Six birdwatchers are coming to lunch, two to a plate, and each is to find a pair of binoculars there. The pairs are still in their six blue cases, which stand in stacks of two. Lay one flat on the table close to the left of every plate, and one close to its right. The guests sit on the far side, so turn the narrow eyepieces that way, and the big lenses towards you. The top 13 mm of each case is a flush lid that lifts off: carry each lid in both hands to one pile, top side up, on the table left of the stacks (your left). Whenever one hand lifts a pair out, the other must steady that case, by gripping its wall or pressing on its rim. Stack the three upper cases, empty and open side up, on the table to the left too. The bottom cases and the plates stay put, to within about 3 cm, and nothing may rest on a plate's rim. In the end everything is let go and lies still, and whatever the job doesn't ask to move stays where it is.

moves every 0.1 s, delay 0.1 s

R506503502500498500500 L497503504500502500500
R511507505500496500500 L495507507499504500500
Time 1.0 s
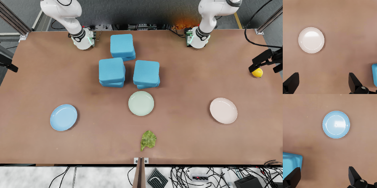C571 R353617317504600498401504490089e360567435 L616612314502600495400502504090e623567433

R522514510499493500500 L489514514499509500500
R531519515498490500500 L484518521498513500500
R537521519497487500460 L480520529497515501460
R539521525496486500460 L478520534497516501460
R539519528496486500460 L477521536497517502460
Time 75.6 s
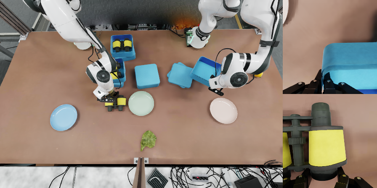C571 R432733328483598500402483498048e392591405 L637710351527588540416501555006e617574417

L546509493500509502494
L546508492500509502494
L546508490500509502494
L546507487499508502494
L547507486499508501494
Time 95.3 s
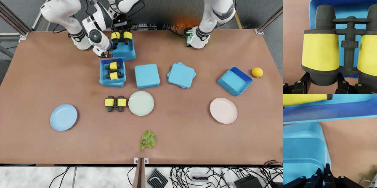C571 R432711425497588547400500494005e373565451 L468696455517599498402517495048e568587446

R499501500500500500524 L550484485503499500490
R499501500500500500524 L549487485503499501490
R499499500500500500513 L550489484503499501490
R499497500 L549490484503499501490
R499495499 L547491484503500502490
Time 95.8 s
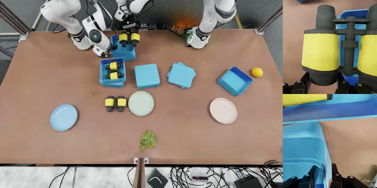C571 R432711425497588547400500494030e373565451 L484694447519598498402519495048e580577446

R499480496 L546491483503500502490
R499465494 L546492483503499502490
R499452491 L545491482502499502490
R498452489 L544491481502499503490
R495459489 L543491479502499503490
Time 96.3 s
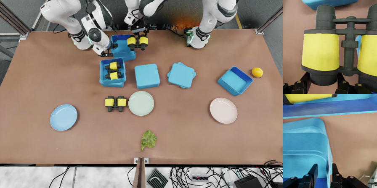C571 R434705425498588548400501493030e371564453 L501695439520598498402520496048e592571448

R492468490498501502500 L541491479503499503490
R490479493498501503500 L540492476503499503490
R490486493498501504500 L537493474503499504490
R490491493499501504500 L535493474502499504490
R489492494499501505500 L533494473502498504490
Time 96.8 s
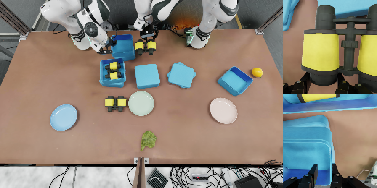C571 R435697424500588548400504493030e367564458 L516696429521598498402521497048e601567450

R490492494499501505500 L533494473502498504490
R490492493499501504500 L531494473502499504490
R492493494498501503500 L530494472502499504490
R495494495 L529494470502499504490
R497496498 L527494470502499504490
